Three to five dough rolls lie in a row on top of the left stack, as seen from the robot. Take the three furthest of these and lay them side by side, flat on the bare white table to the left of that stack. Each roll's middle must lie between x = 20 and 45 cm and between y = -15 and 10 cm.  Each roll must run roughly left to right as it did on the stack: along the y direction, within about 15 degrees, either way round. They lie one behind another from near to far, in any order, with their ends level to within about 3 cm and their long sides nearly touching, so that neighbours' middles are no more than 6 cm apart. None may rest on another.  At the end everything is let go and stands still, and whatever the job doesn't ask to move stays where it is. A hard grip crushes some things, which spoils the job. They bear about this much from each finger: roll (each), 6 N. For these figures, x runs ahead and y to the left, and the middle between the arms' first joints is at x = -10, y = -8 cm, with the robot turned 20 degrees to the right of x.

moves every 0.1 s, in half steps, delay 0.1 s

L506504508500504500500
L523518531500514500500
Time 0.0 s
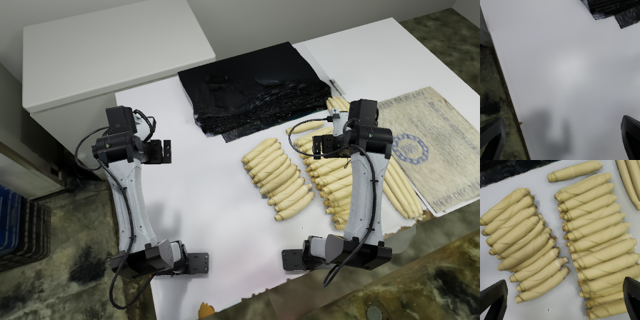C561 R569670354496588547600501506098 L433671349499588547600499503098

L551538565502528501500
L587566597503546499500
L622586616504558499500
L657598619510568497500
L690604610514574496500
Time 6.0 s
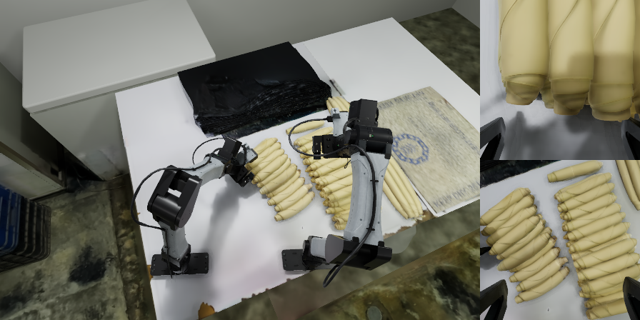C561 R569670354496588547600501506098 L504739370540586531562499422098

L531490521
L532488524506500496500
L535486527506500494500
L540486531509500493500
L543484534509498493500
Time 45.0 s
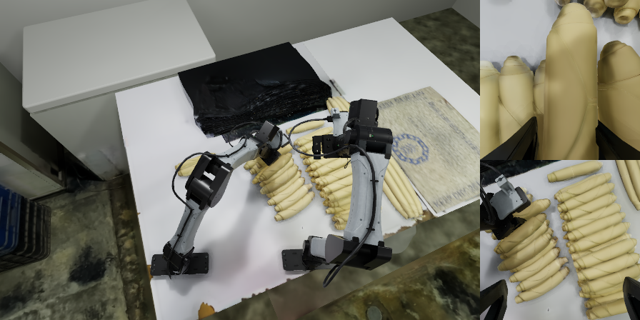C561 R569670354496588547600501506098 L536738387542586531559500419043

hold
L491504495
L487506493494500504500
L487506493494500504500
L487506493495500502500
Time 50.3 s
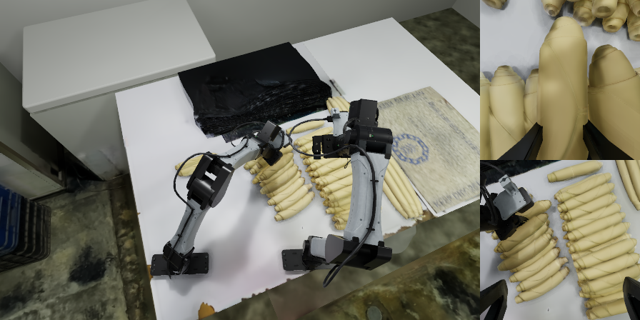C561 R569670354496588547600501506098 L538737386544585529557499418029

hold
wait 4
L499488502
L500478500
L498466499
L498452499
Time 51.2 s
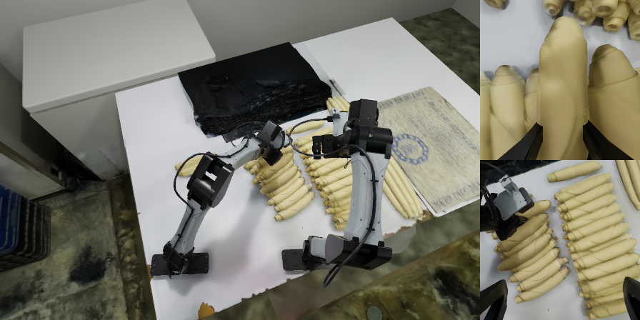C561 R569670354496588547600501506098 L538737386543585530557499418029

L493428495
L492402493502502494500
L485380484503502491500
L478360477505504487500
L495368483509506482500
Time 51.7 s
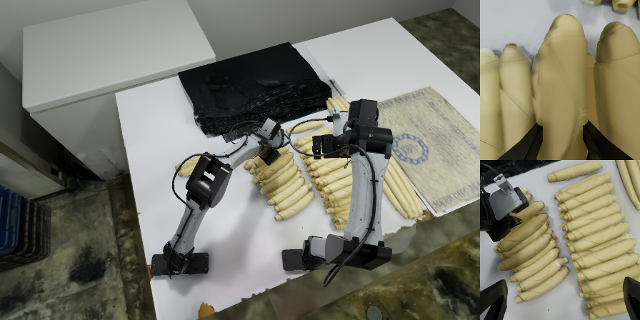C561 R569670354496588547600501506098 L532735384534590527560501420029

L521384488513510475500
L540410489511512474500
L546426489511514474500
L550426490511514474500
L551424493512514472500
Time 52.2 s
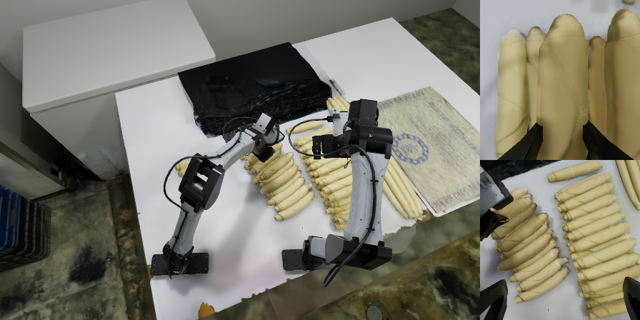C561 R569670354496588547600501506098 L526729383530591527563503422029

L547424498512512472500
L546432497511512474500
L536454496507510481500
L525482496502508488500
L510504497498504495500
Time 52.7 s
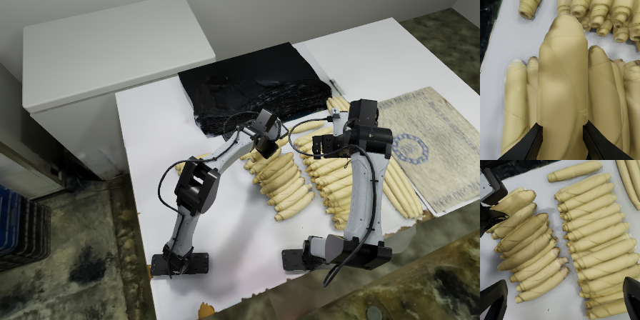C561 R569670354496588547600501506098 L531718383541586531559501419029

L502510501
L497512501
L496512501
L495512502
L496512501
L497512501
L498510499
L497510501
L497510501
L469510493499502504500
L441508486499506504500
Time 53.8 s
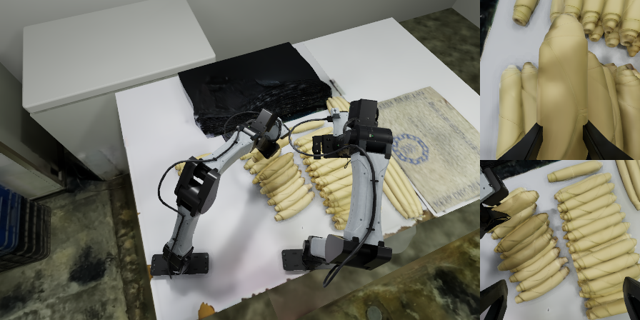C561 R569670354496588547600501506098 L532718383544585530558499418029

L417502477499508502500
L409468480506508496500
L429438490512508489500
L438434491515512488500
L438446484512514489500
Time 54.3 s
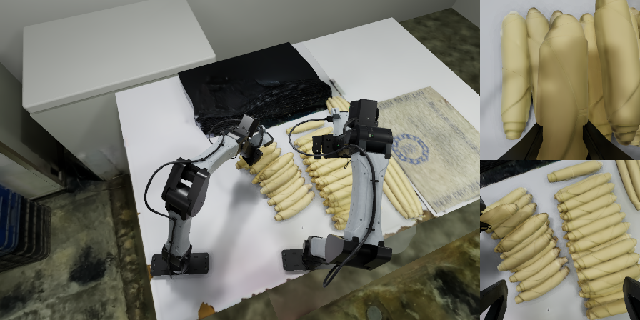C561 R569670354496588547600501506098 L516724378540588525556498417029

L437464480507512492500
L431468478506512494500
L430468475506514494500
L437466475506514494500
L433466474504514495500
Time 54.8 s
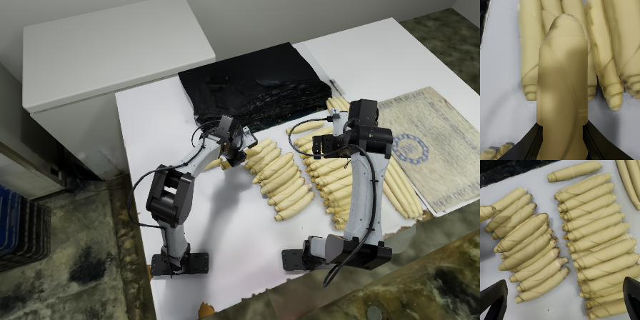C561 R569670354496588547600501506098 L501722375543587525552499415029

L430468469504514495500
L434474464501514496500
L429476460499514496500
L429476460499516496500
L436478460500514494500
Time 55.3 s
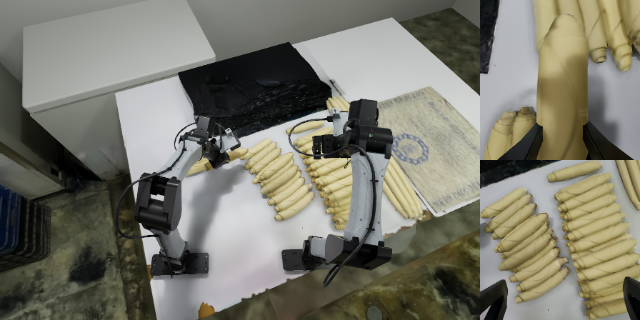C561 R569670354496588547600501506098 L487720373544586525549500413029

L434484458499514496500
L435488456500516494500
L441490458500516494500
L446508460500516494500
L455524461500518494500
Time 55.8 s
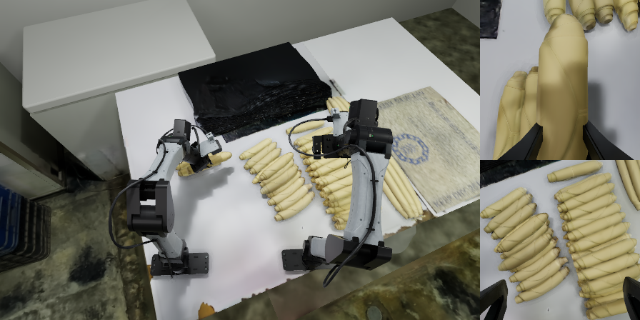C561 R569670354496588547600501506098 L470721369545586523546500411029

L464528464498516493500
L478532473500512494500
L493536483500510494500
L501540485498508493500
L501536490496506492500
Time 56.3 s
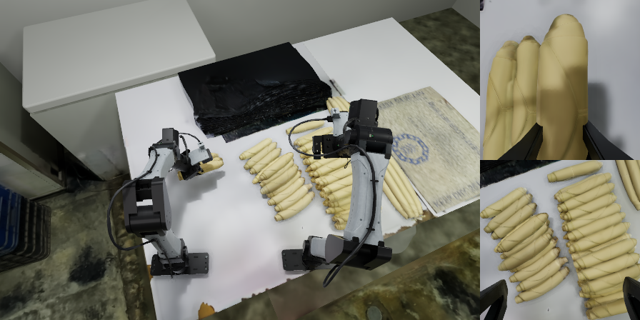C561 R569670354496588547600501506098 L462729364546586521540501409029

L503518492499502491500
L506512494499502491500
L509510493499502491500
L509512493496502492500
L508516490496502492500
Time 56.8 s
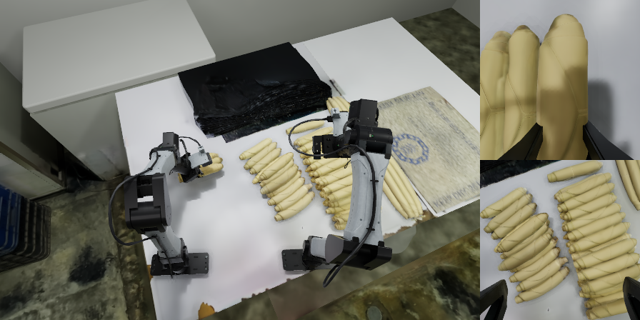C561 R569670354496588547600501506098 L461734365546586521539502408029

L508512488494500492500
L507512486494500492500
L508512488494500492500
L508508488494500492500
L508504488494500492500
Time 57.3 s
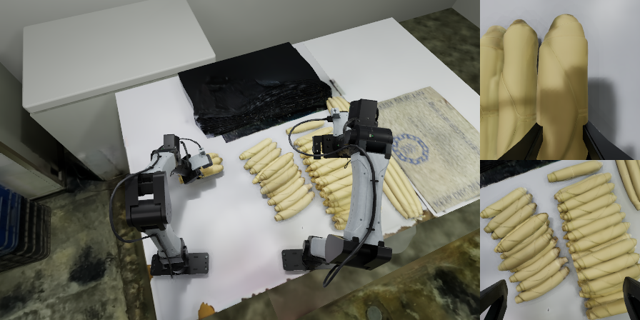C561 R569670354496588547600501506098 L461737365546586521539502408029

L508500488494500492500
L508498488494500492500
L507498486494500492500
L507498486493500491500
L507500486494500494500
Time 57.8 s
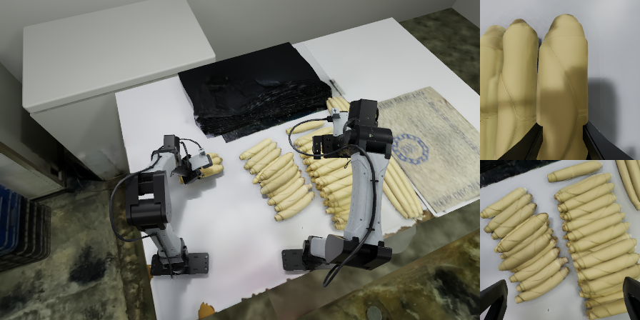C561 R569670354496588547600501506098 L461737365547586522539502408029

L506498489495500496500
L505500491
L502500494
L501500496
hold
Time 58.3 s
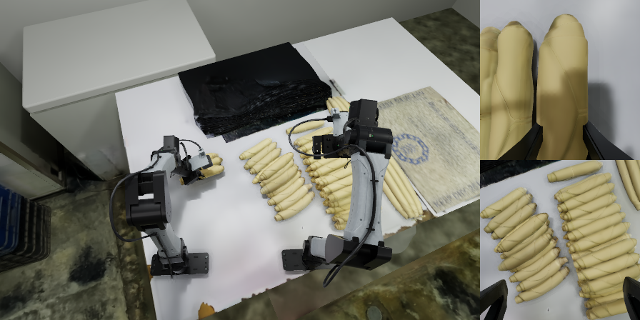C561 R569670354496588547600501506098 L462737364549585520539500408029

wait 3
L499508504
L500516506
L499522508
L499524508
L498520512
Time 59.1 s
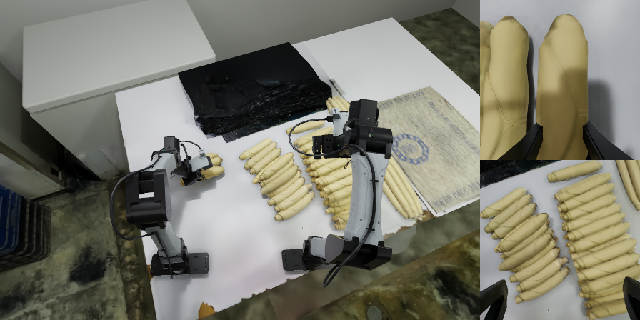C561 R569670354496588547600501506098 L462739363549585519539498408029

L497518514
L497518514
L497518514
L498514512
L499508510
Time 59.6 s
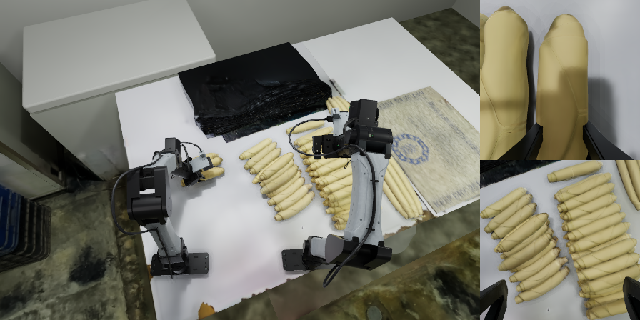C561 R569670354496588547600501506098 L462742364549585518539497408029

L499506510
L499506510
L499506508
L499506510
L497506509
L497506509
L497506508
L499504508
L497504508
L497506509
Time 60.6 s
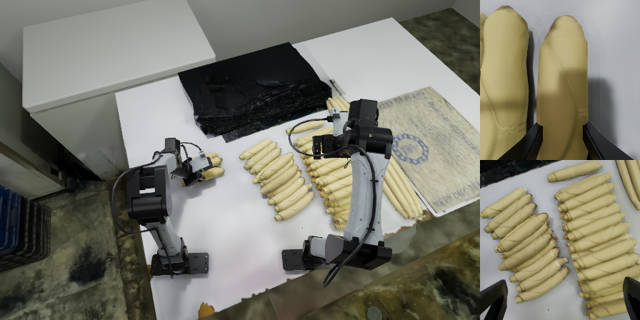C561 R569670354496588547600501506098 L462743364550585518539497408029

L495504509
L495504509504500501509
L495504509504500501509
L495504507503500503506
hold
L497500503
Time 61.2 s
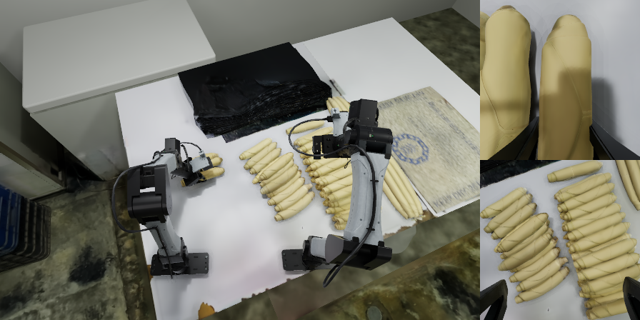C561 R569670354496588547600501506098 L462743365550584519539497408037

L497500503
L492494504
L490486505
L487474506
L485462505
L478444503
L473430497
L489398494
L512372489
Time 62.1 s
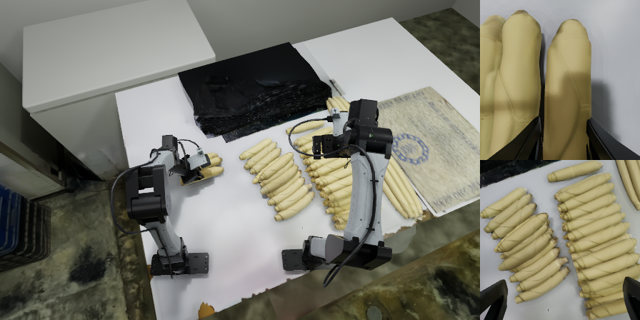C561 R569670354496588547600501506098 L459739367549585520539499408038

L548386483498498499500
L572418470492494499500
L582454459484490497500
L580476465482486498512
L577484468485480499512
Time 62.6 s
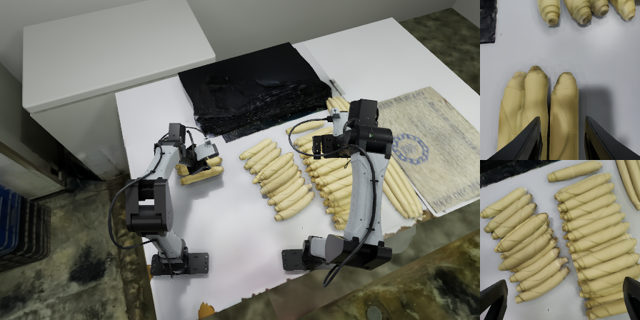C561 R569670354496588547600501506098 L470723368549584524538504408040

L575486474489480500506
L576486478492480499500
L575482486496478501500
L572484489496478501500
L572484488496478501500
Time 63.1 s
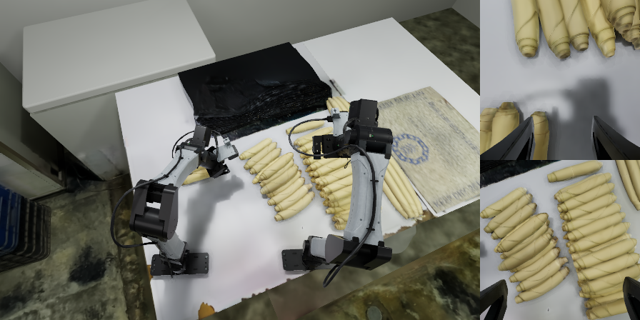C561 R569670354496588547600501506098 L488723365548585523543500410049

L573484492496476499500
L570486493497478501500
L573488496497478501500
L574488501497478501500
L573486505497478501500
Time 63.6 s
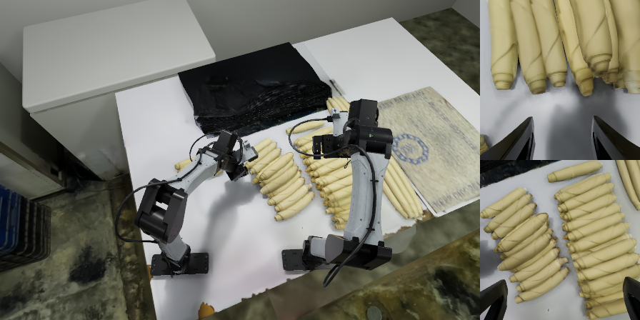C561 R569670354496588547600501506098 L505723363546585526550500413049

L574486507498478499500
L575488510500478500500
L573492509500478500500
L566498513499480502500
L553500517499480502500
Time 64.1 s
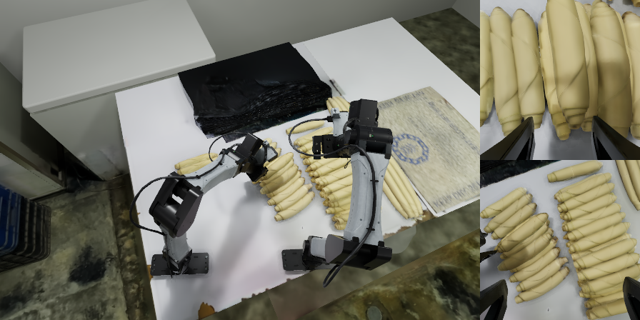C561 R569670354496588547600501506098 L520724363544585529555500417049

L540502519499482502500
L531500515500484500500
L526498511500488500500
L524494511502490501500
L516490510502492501500
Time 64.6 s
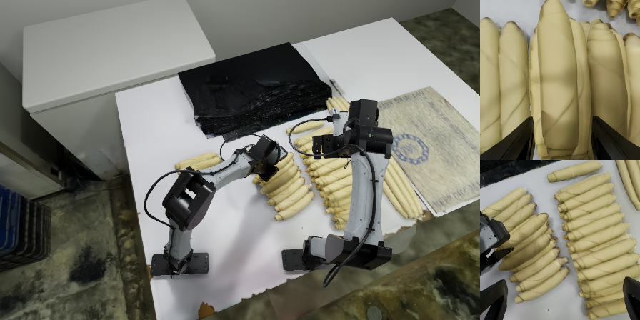C561 R569670354496588547600501506098 L531728365542585531561499421049

L512490508502494501500
L510492508499494502500
L512496508
L514498507
L511498504
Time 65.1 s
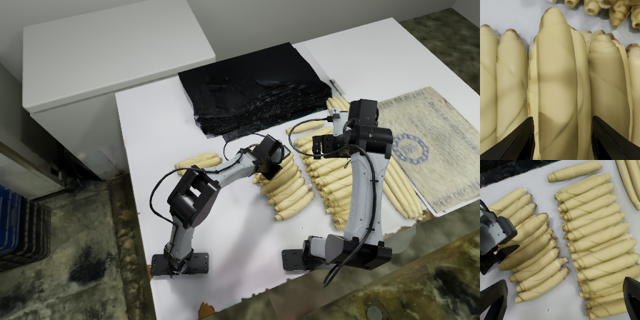C561 R569670354496588547600501506098 L533728367542585532562499422049

L507492505
L503488503
L501486503
L502486501
L502486501
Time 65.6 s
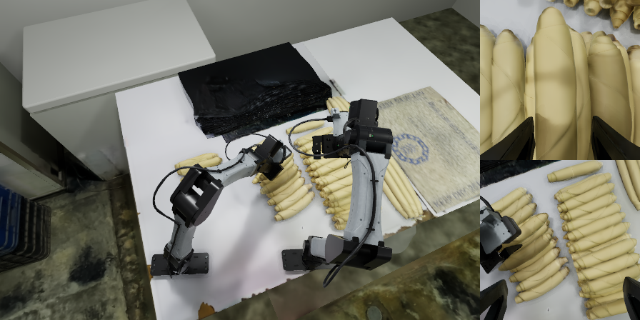C561 R569670354496588547600501506098 L535730367542585532563499422049

L498490499
L495498496
L494502494
L495500496
hold
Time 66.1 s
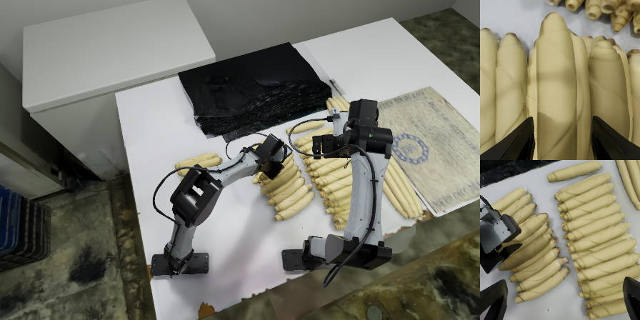C561 R569670354496588547600501506098 L535729368540585533564499423049

hold
L502494501
L502494501
L502496501
L502496501
L502496501
L502496501
L502496501
L502496501
L499504508503500499505
L497510516503500499505
L502520520
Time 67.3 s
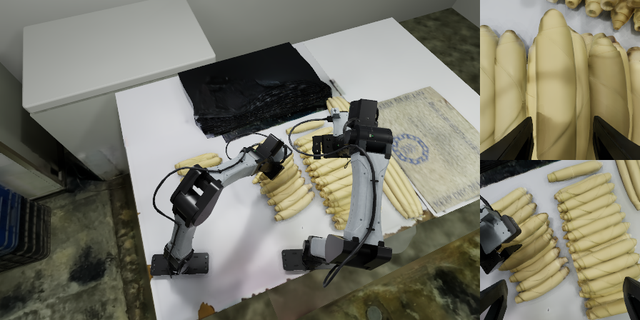C561 R569670354496588547600501506098 L535729367540586532564499423052

L507530522
L507530515
L509534516
L509530516
L511528517
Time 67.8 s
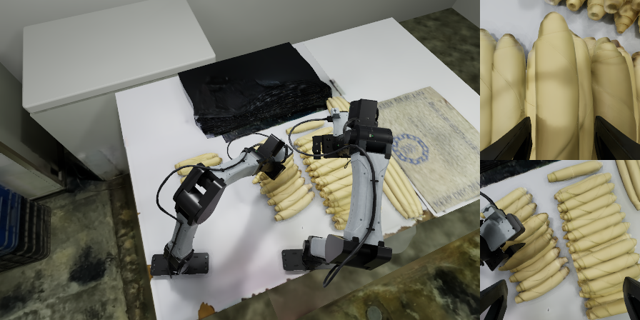C561 R569670354496588547600501506098 L536731369541585533564499423054

L507530515
L506532513
L504528512
L506528513
L504526512
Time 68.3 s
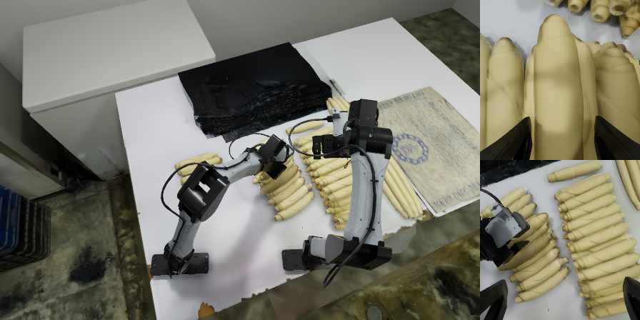C561 R569670354496588547600501506098 L538734371541585533564499423054

L504524512
L501522509
L499518508
L498518506
L498518506
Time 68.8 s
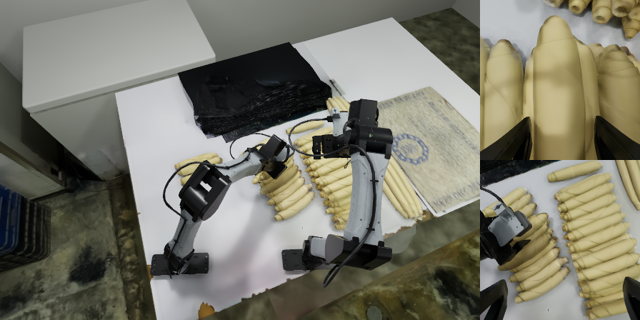C561 R569670354496588547600501506098 L539735372541585533564499423054

L499516504
L499514502
L499514502
L497514501
L498512499
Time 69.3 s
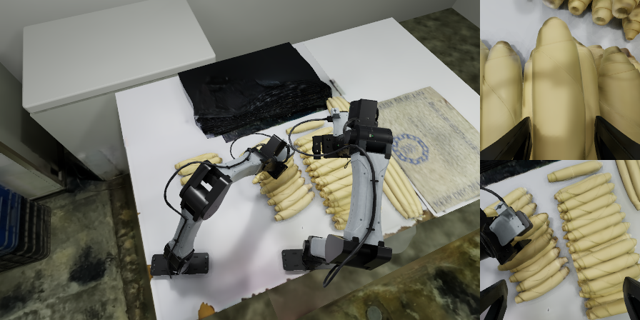C561 R569670354496588547600501506098 L539735372542585533563499423054

L496512499
L494512498
L494512500
L494512498
L494512498
L494510498
L494512498
L494510498499500504485
L494510498499500504485
L491512501499498504491
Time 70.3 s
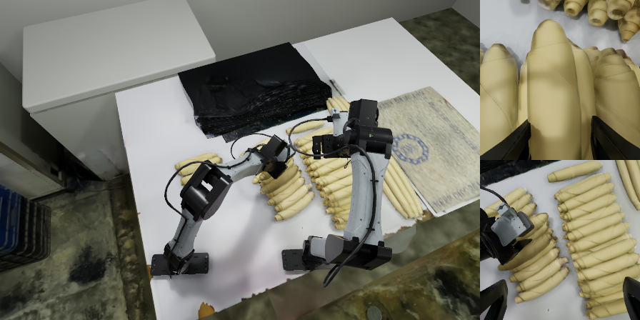C561 R569670354496588547600501506098 L540735372543584533563499422044

L490512499
L490512499
L490512499
L490512499
L491512497
L491512497
L491512497
L491512497
L490512499
L491512497
L490512499
L491510497
L490512499
L491512497
L490512499
L490510499
L492504499497498503505
L494496500497498503505
L494498498497498503496
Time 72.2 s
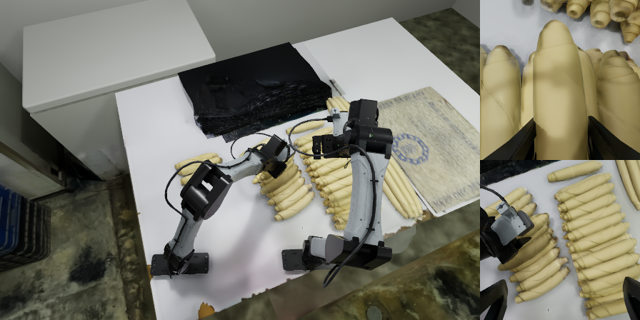C561 R569670354496588547600501506098 L540735373542584534563499422043

L497498497497500503493
L495498496
L494500498
L494500498
L492500497
L492500497
L494498498
L494498498
L494500498
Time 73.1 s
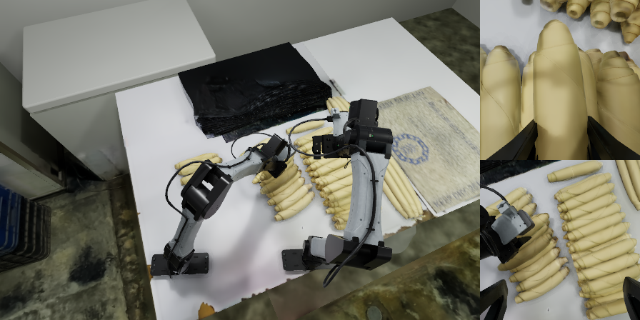C561 R569670354496588547600501506098 L540735373542585533563499422039

L494500498
L494500498
L494500498
L494500498
L494500498
L494498498499498502505
L496498499499498502505
L496498499500500500496
L499498496500500500493
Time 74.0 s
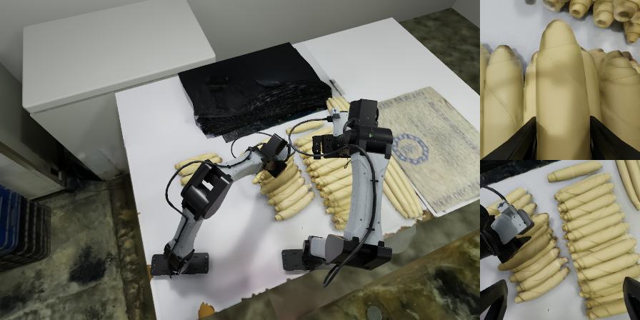C561 R569670354496588547600501506098 L540735373541585533563499422042

hold
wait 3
L495496496
L491492497
L484490492
L478490490
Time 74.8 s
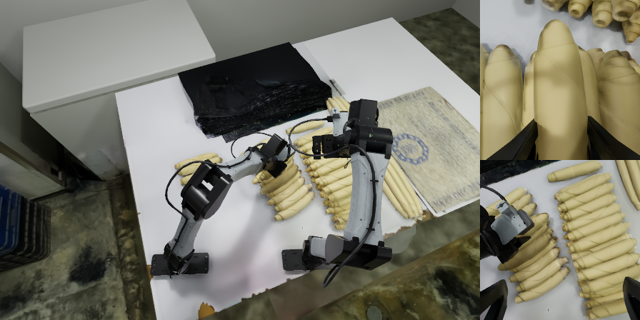C561 R569670354496588547600501506098 L540735373542585533563499422039

L476490489
L480492491
L482494491
L484496492
L490496492
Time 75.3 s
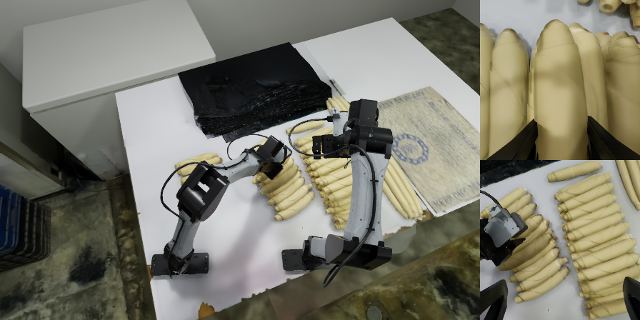C561 R569670354496588547600501506098 L535735371539585534564501423039

L494498494
L495498496
L495496496
L495496496
L495496496
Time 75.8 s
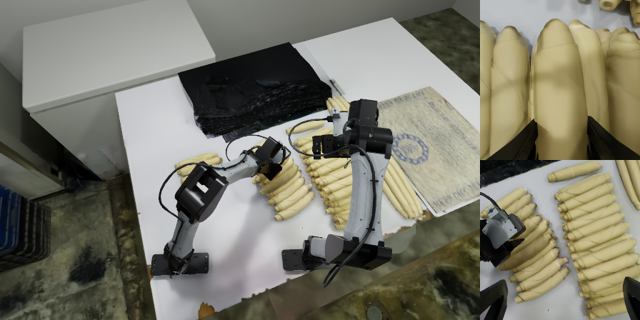C561 R569670354496588547600501506098 L535735371540585535564501423038

L496496494
L496496494
L497496497
L501496496
L503496497
L503496497
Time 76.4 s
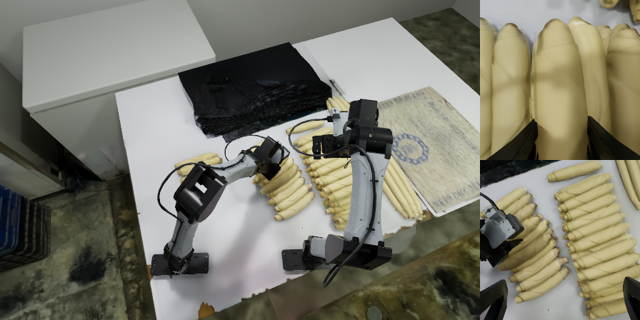C561 R569670354496588547600501506098 L534735370540585534563500423038

L503496497
L503496499
L504496499
L504496499
L504498501
L504496501
L504498501501500498512
L504498501501500498512
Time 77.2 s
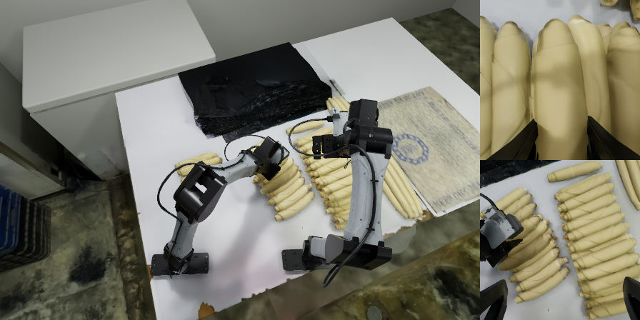C561 R569670354496588547600501506098 L533736370540585533564500423040

L504496499501502498508
L510498497
L509496499
L507496498
L506490502
L502484505
L500472506
L499460504
L494442498
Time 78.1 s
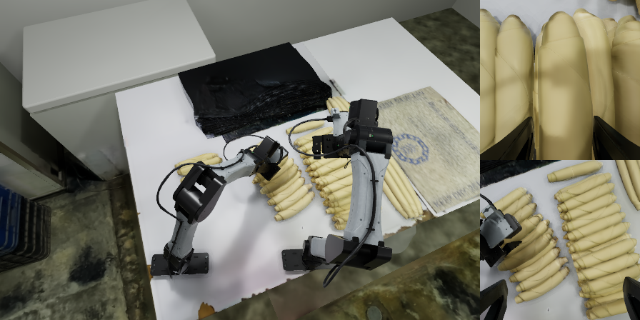C561 R569670354496588547600501506098 L532736370539587532564500423050

L489424500506502496500
L475396493509500493500
L461380480511500493500
L469408487509500493500
L481450493506500496500
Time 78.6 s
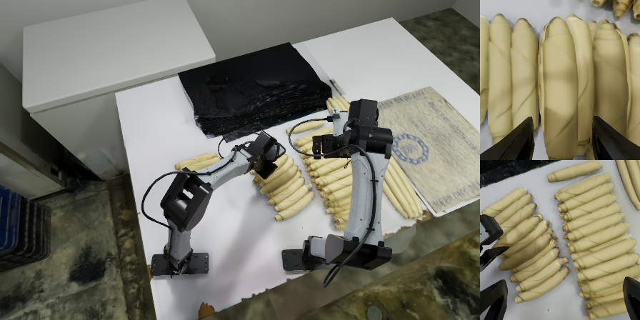C561 R569670354496588547600501506098 L527721365540586532564499423050

L494494504
L498514506
L501510509
L504506514
L504504514
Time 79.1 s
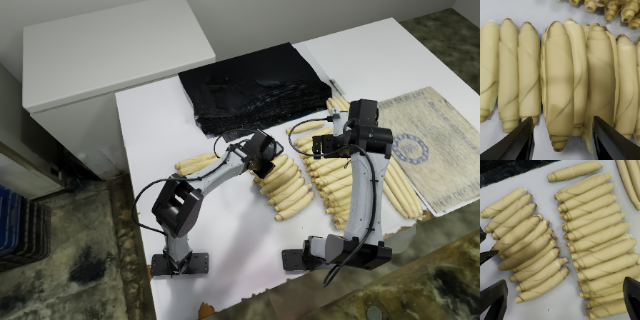C561 R569670354496588547600501506098 L525717363541586532563499423050

L506504513
L507502511
L506500508
L504496506
L502496505
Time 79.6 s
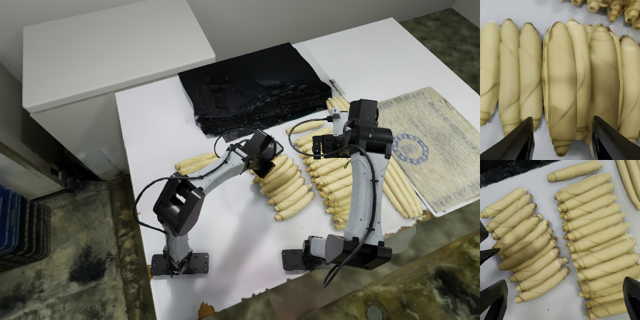C561 R569670354496588547600501506098 L525718364541586532563499423050

L501496503
hold
hold
hold
hold
